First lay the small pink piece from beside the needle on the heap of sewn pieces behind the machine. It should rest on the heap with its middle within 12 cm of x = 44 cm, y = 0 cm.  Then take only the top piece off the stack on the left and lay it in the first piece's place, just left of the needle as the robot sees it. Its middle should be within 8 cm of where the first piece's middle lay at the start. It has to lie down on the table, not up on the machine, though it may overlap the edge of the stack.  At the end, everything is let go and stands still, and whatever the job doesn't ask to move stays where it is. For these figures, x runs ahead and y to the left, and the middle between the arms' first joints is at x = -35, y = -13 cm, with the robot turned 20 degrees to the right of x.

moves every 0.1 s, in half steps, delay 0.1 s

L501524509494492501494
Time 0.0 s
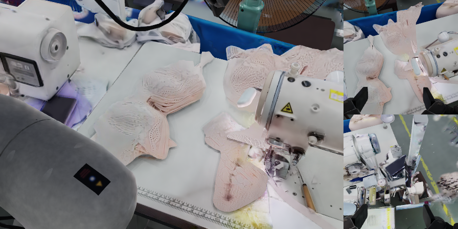C545 R649580272532588536575500433089e538534169 L515581392533588535575499434089e431533267

L502550518489484505494
L506584532482476509484
L508596540478470509489
L509608544475466509479
L510608546475466509488
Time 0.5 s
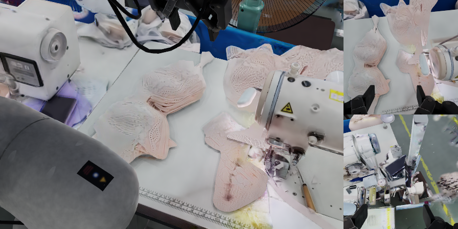C545 R649580272532588536575500433089e538534169 L516600397521594526587494451071e443521278

L509612544473466510477
L510612546473464510486
L512612545474464511475
L513612539474464511484
L516612533481476507484
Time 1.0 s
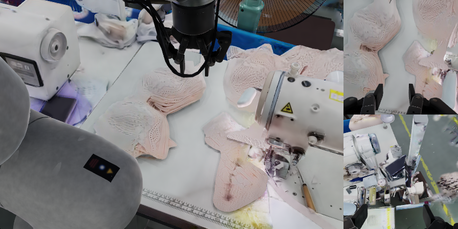C545 R649580272532588536575500433089e538534169 L518634408505600503599495488040e467507315

L518612529489486505490
L522614517497494502500
L526616512
L525602510
L521588508
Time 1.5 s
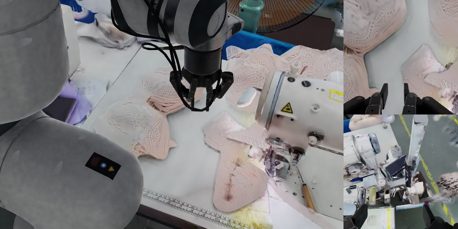C545 R649580272532588536575500433089e538534169 L523661412503600498600497494030e479510342

L516556507
L510538505
L505514504
L500504504
hold
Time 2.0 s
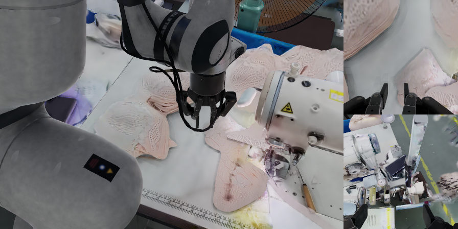C545 R649580272532588536575500433089e538534169 L526673413503600498600497494030e485516354

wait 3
L500504500
L502510499
L502510499
L502512499
L500512500500498500500
L502512499
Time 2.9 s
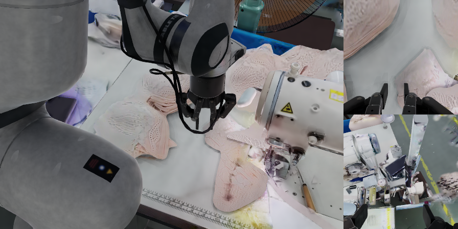C545 R649580272532588536575500433089e538534169 L526675412503600498600497495030e486517355

L503510501
L501506502
L499508503
L501510502
L501510502
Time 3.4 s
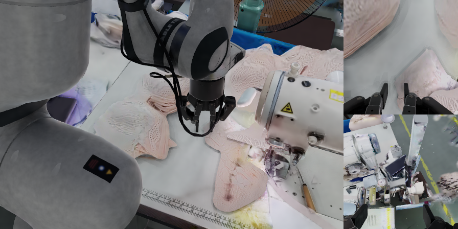C545 R649580272532588536575500433089e538534169 L526677412503600498600497495030e487518357

L501508502
L501512502
L500500500
hold
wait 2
L499502498500500500470
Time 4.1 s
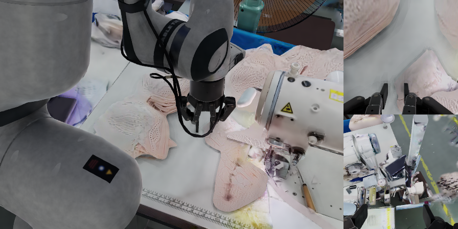C545 R649580272532588536575500433089e538534169 L526677413503600498600497495030e487518357

L499502498500500500470
L499504498500500500473
L496504498498500501483
L499504498500500500487
L499504498500500500487
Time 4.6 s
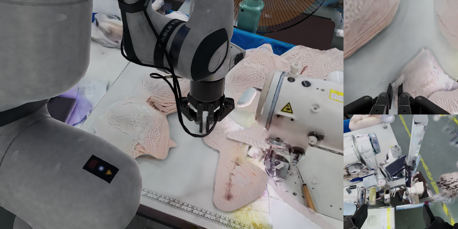C545 R649580272532588536575500433089e538534169 L526677412503600499600497495012e486518356

L486502485500514500487
L472498470500530500490
L460494454498536501490
L457492454498538501490
L470480467500532500490
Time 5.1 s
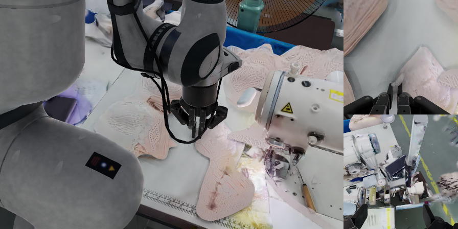C545 R649580272532588536575500433089e538534169 L519677405502600497595497470011e483515353

L476470477502524499490
L489450493500512500490
L501436506
L507454512
L505486504
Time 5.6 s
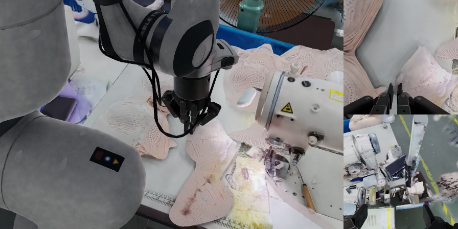C545 R649580272532588536575500433089e538534169 L516666403502600497592497460011e479510344

L500508500
L502502503
L500494504
L502496503
hold
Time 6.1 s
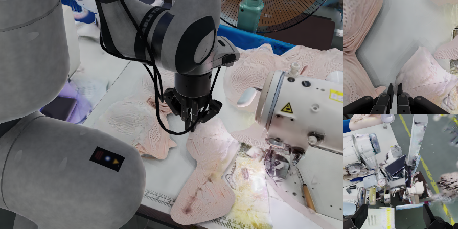C545 R649580272532588536575500433089e538534169 L517666403502600497592497460011e478510343

hold
hold
L508484521
L516468540
L528448567
L533442579
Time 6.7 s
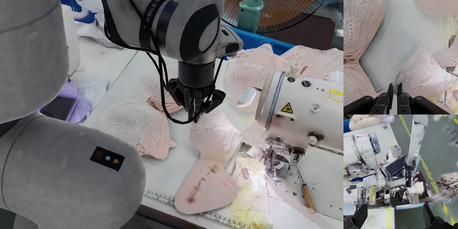C545 R649580272532588536575500433089e538534169 L519662409502600498592497460010e478510343

L544448593499502498490
L549460597
L556472600501502497490
L558474600
L563484597499502498490
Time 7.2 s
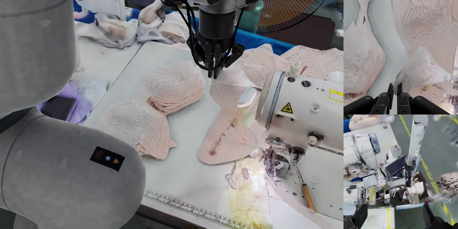C545 R649580272532588536575500433089e538534169 L532649434505600498591495459010e481515352

L566494598500504500490
L571510597501510502490
L573518594503512505490
L575528590501514506490
L574532588501514506490
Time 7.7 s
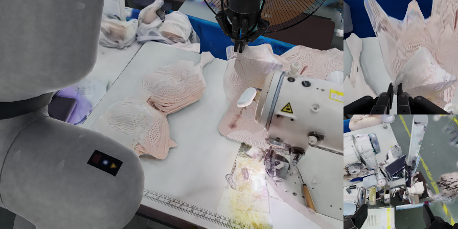C545 R649580272532588536575500433089e538534169 L553651460504600499587496450010e491531371

L565534577501512506490
L555530569503510505490
L544528555502506503490
L538528549
L527526535
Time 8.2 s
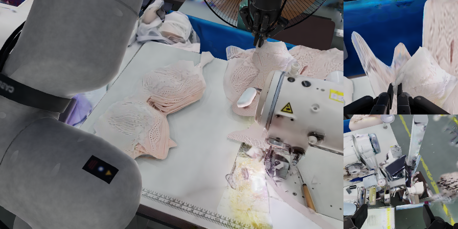C545 R649580272532588536575500433089e538534169 L566659475501600500583499444010e501550382

L521522527
L510510512
L501502506
hold
hold
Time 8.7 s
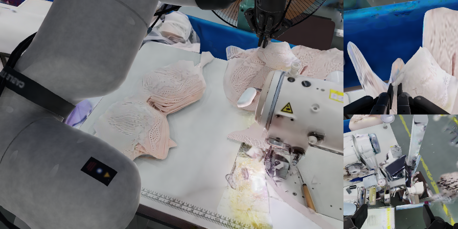C545 R649580272532588536575500433089e538534169 L570662479501600499583499444010e504560385

hold
L498502501501500502519
L500500500501500502519
L500498500500500500519
L500496500500500500510
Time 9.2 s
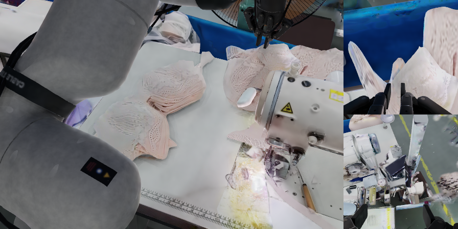C545 R649580272532588536575500433089e538534169 L569662479501600500583499444024e504559384

L487474494
L474454485
L440440472
L416446463
L391476458
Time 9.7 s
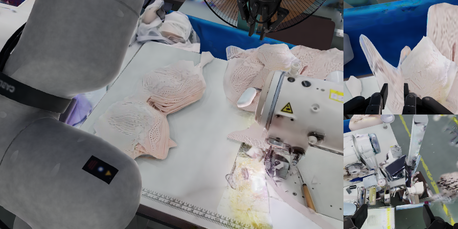C545 R649580272532588536575500433089e538534169 L558651475500600500583500444030e497545380

L384494455502498499500
L383506453
L385502452
L384498455
L381498457500498500500
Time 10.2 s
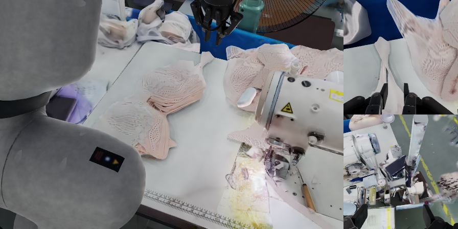C545 R649580272532588536575500433089e538534169 L529650465499600500584500445030e485527370

L382500456
L385500456
L388516457
L391530458
L418552467
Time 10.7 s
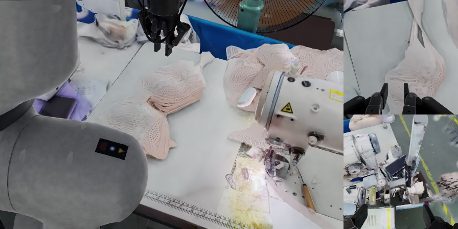C545 R649580272532588536575500433089e538534169 L497652454499600500584501446030e475517360

L442560475
L471550488
L480536494
L493510500
hold
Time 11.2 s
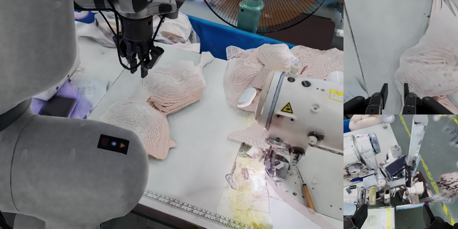C545 R649580272532588536575500433089e538534169 L485663448499600500584501446030e471518362

L504500502
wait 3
L501506502
L501512502
L502516499500498500500
L502514499
L500512500
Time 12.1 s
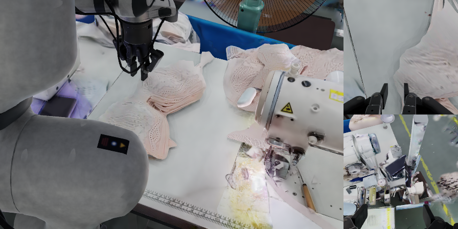C545 R649580272532588536575500433089e538534169 L485666448500600500584500446030e472519363

L499514498
L499516498
L500516500
L498512501
L498514501
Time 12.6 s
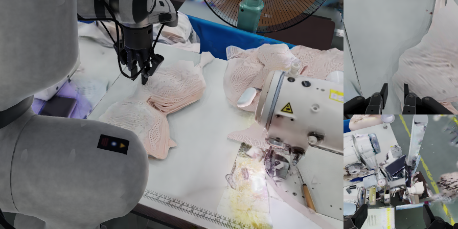C545 R649580272532588536575500433089e538534169 L485669448500600500584500446030e472521365

L500500500
L500500500
hold
hold
L499502498500500500470
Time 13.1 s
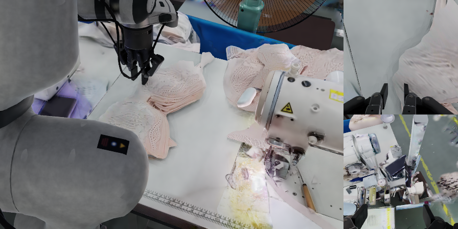C545 R649580272532588536575500433089e538534169 L485669448500600500584500446030e472521365

L499502498500500500470
L499502498500500500473
L500502500500500500483
L500500500500500500491
L500500500500500500491
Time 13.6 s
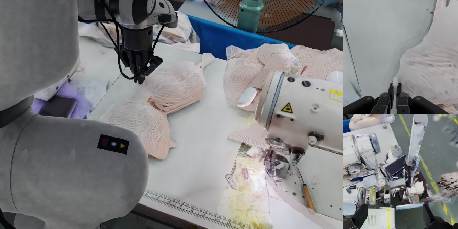C545 R649580272532588536575500433089e538534169 L485670448500600500584500446009e472520365

L500482500500500500491
L500466500
L501450497
L502448496
L502470496
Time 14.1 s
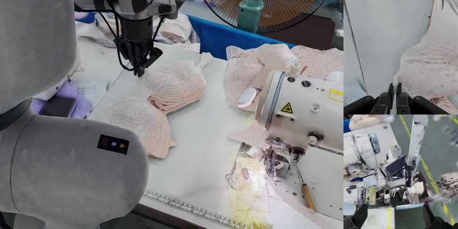C545 R649580272532588536575500433089e538534169 L485662448500600501585501447008e471518362

L501492497
L501504497
hold
hold
hold
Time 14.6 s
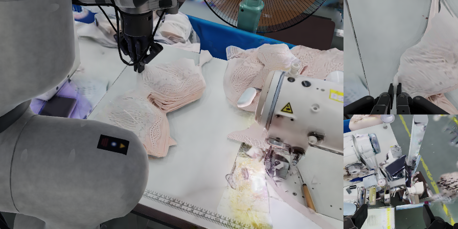C545 R649580272532588536575500433089e538534169 L485660448500600500584500447008e471517359

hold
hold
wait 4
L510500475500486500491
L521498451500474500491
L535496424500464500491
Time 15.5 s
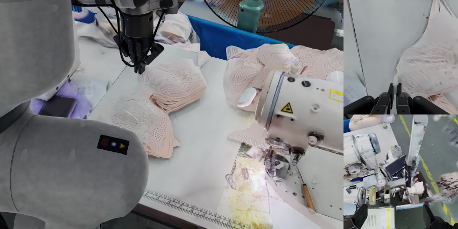C545 R649580272532588536575500433089e538534169 L487660443500600499589500455008e472515356

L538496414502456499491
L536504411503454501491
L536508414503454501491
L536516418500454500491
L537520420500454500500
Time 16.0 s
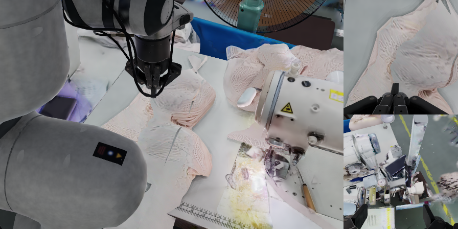C545 R649580272532588536575500433089e538534169 L496661422500600499600500492000e473510345

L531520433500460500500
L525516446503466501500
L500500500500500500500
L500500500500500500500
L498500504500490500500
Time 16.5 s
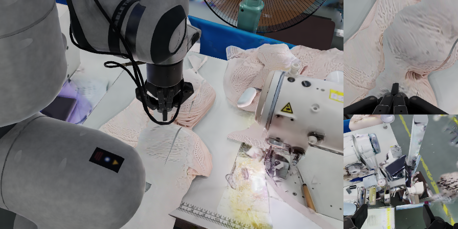C545 R649580272532588536575500433089e538534169 L501663411501600499598500517000e475509341

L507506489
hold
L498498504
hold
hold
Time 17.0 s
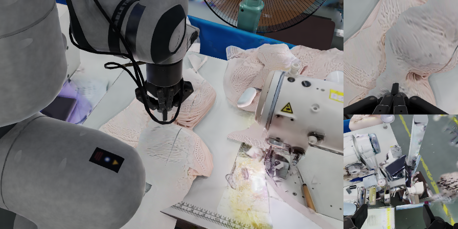C545 R649580272532588536575500433089e538534169 L502664410501600500598500519000e475509341

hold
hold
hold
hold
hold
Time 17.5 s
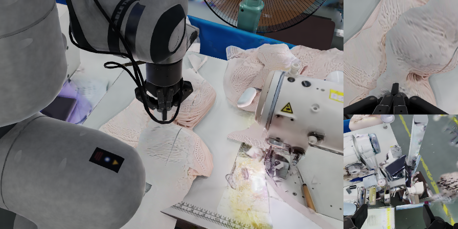C545 R649580272532588536575500433089e538534169 L501664410500600500598500519000e475509341

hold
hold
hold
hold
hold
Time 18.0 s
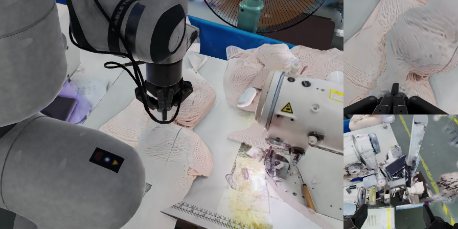C545 R649580272532588536575500433089e538534169 L501664410500600500598500519000e475509341

L493492516500510500514
L486482530500520500512
L477478550500528500527
L473480555500536500518
L476502555500532500517
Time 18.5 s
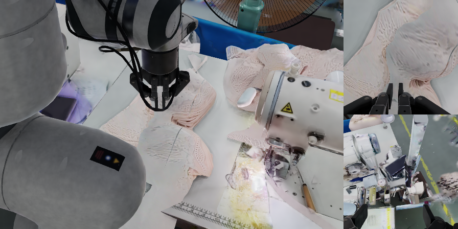C545 R649580272532588536575500433089e538534169 L498660417500600500600500501018e474509342

L477522550500526500507
L485526536500518500500
L490516525502512499500
L497504511502506499500
L499502503
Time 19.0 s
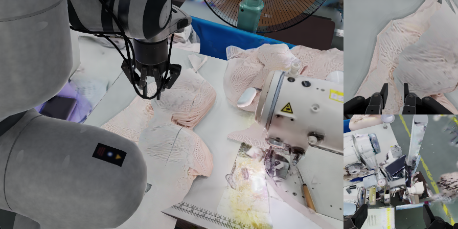C545 R649580272532588536575500433089e538534169 L494663427500600500598500483030e474512350

hold
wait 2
L501508502
L500514500
L500516500
L501514502500502500500
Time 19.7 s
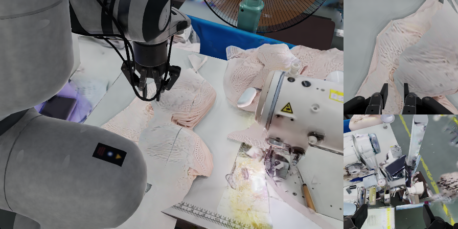C545 R649580272532588536575500433089e538534169 L494666427500600500599500483030e474513351

L501512502
L499514503
L499516503
L498516501
L498514501
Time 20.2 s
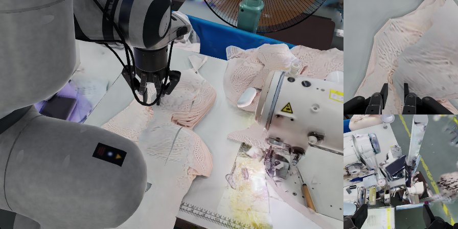C545 R649580272532588536575500433089e538534169 L494669427500600500598500482030e475514354

L498514501
L500500500
L500500500
hold
hold
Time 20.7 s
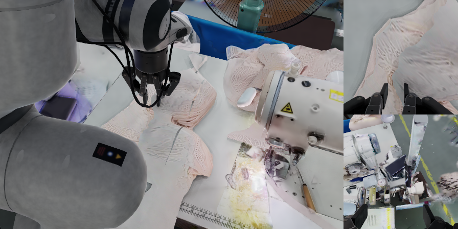C545 R649580272532588536575500433089e538534169 L494669427500600501598500482030e475515355

L499502498500500500470
L499502498500500500470
L499502498500500500473
L500502500500500500483
L501500502500500500491
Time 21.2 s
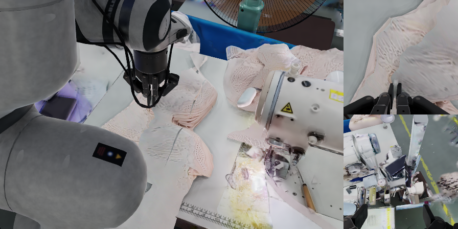C545 R649580272532588536575500433089e538534169 L494670427500600500598500482009e475514354

L501500502500500500491
L501484502500500500491
L500468500
L501450497
L501444494
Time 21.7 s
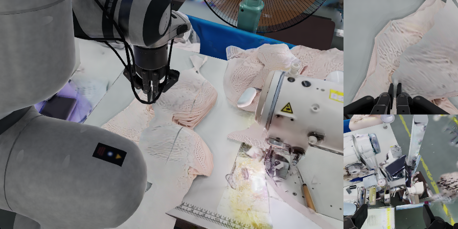C545 R649580272532588536575500433089e538534169 L494666428500600501598500482009e475513352

L501468494
L501492497
L499506498
hold
hold
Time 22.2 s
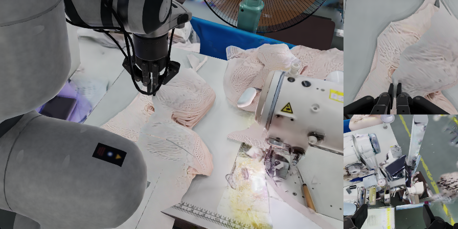C545 R649580272532588536575500433089e538534169 L494660427500600500598500482009e473511347

hold
hold
hold
L511498476500490500491
L522498453500478500491
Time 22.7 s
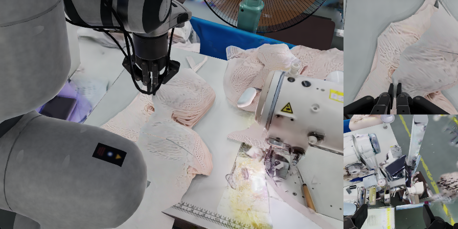C545 R649580272532588536575500433089e538534169 L494660426500600500599500485009e474510346

L531504436500474500491
L529508437500472500491
L525520442500470500491
L527524445502470499491
L524528452502480499491
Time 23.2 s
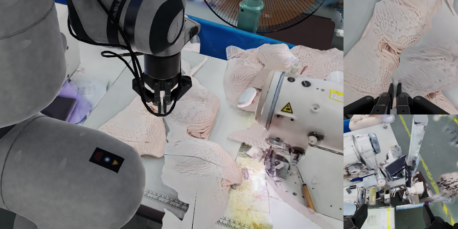C545 R649580272532588536575500433089e538534169 L501663411500600499600500510009e474509340

L519528459500488500491
L515526472500490500491
L514524477502492499491
L509512487
L504504495
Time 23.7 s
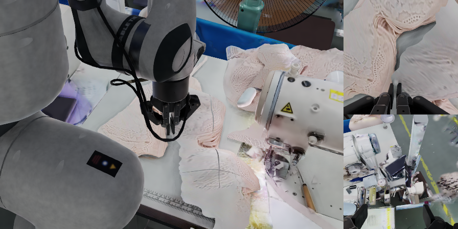C545 R649580272532588536575500433089e538534169 L505669402500600500598500521008e476509342

hold
hold
hold
hold
L500500500500500500517
L500500500500500500517
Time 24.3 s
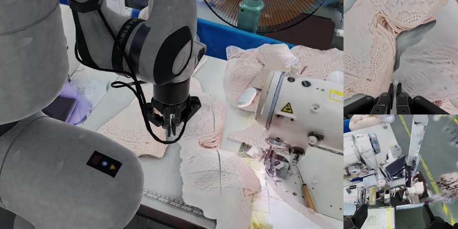C545 R649580272532588536575500433089e538534169 L505669402501600500598499521009e477509341

L500496500500500500517
L500494500500500500508
L498468501
L497448502
L492414505498500501517
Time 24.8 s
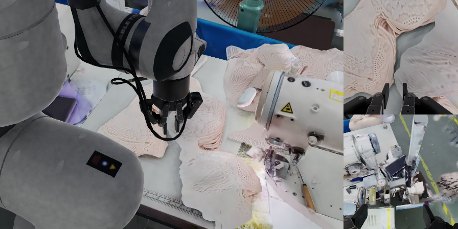C545 R649580272532588536575500433089e538534169 L505663403501600500598499521026e474508335

L488400507498500501517
L486388516500502500530
L487386517500502500521
L488402515498500501524
L490416514498500501515
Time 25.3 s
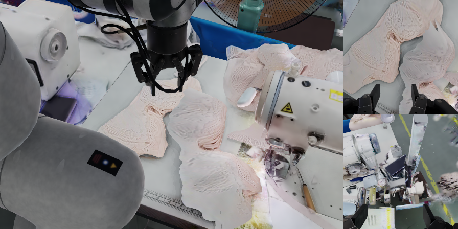C545 R649580272532588536575500433089e538534169 L502635407500600500598500521062e465505314

L492444510500500500513
L492462505500500500505
L496486500
hold
hold
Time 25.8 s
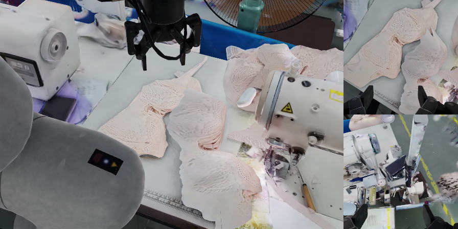C545 R649580272532588536575500433089e538534169 L501626408500600500598500521075e463506308

hold
hold
hold
hold
hold
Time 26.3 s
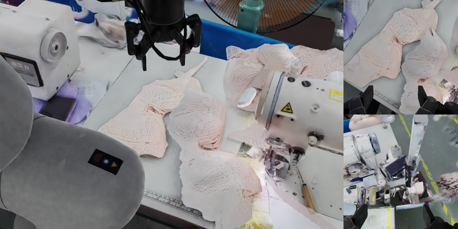C545 R649580272532588536575500433089e538534169 L501626408500600500598500521075e463506308

hold
hold
hold
hold
hold
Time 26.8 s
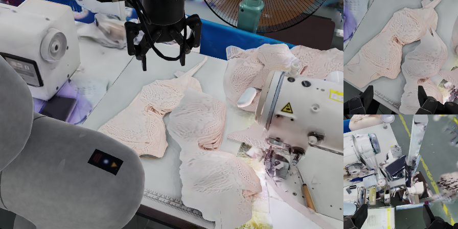C545 R649580272532588536575500433089e538534169 L501626408500600500598500521075e463506308

hold
hold
hold
